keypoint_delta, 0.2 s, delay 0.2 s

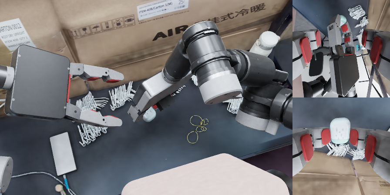R -2 754 286, -22 97 5, -81 -15 -57, 40. L -80 632 269, 73 68 11, 4 -20 98, 105. Camera 897, 0 92 40, 100 0 0

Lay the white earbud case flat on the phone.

R506480494505501491499500523 L500500500501499505500501496
